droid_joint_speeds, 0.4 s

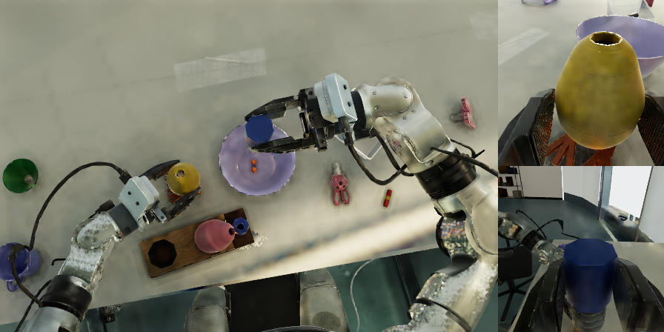R joints -73 -59 46 15 78 6 66, 306 -20 268, -6 100 1, 100 5 3, 33. L joints -33 63 -53 14 -60 -23 -36, 307 98 59, 48 -84 -25, -87 -49 0, 54. Camera 146 16 822, 21 -3 -98, -16 -99 0

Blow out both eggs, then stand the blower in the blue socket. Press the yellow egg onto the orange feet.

[0.00, 0.00, 0.00, 0.00, 0.00, 0.00, 0.00, 1.00, -0.30, -0.47, 0.04, 1.02, -0.02, -0.17, -0.90, 0.84]
